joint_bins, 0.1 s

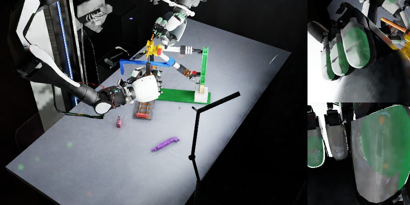R joints -44 -74 75 -12 53 15, 380 12 167, -40 87 30, -91 -42 -1, 16, tips 34 92 71, 35 51 76, 22 75 8, 38 73 -4, 53 71 -16. L joints -15 -67 80 146 -76 115, 467 -2 369, 56 -81 17, -20 -33 -92, 28, tips 27 -100 79, 26 -46 81, 19 -74 16, 36 -73 4, 52 -73 -7. Camera 999 -866 1044, -40 59 -70, 83 56 0

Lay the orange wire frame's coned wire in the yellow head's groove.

127 127 129 128 129 128 0 128 128 128 128 128 128 128 128 128 128 128 128 128 128 128 128 128 128 128 128 128 92 128 128 128 128 128 128 128 128 128 128 128 128 128 128 128
